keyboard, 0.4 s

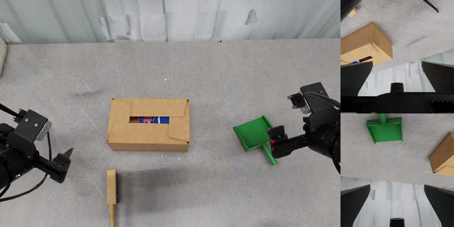R 268 490 177, -17 82 55, -96 -1 -28, 91. L -262 531 149, 22 77 60, -89 -9 45, 91. Camera 740, 1 92 39, 100 -1 0

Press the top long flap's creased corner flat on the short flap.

L> a54 r36 s30 k4 q19 l4
